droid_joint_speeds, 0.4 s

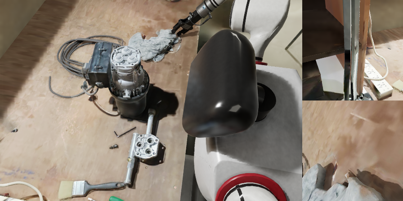R joints -17 74 -48 -38 -87 -84 157, 183 -609 38, 65 12 -75, -62 -50 -61, 38. L joints 23 -81 18 102 72 106 -141, 236 417 264, 75 -33 -57, -40 -92 0, 63. Camera 142 238 736, 10 -53 -84, -98 -19 0

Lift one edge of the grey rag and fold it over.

[0.04, -0.01, -0.01, 0.08, 0.00, 0.01, -0.04, 0.41, 0.00, 0.00, 0.00, 0.00, 0.00, 0.00, 0.00, 0.00]
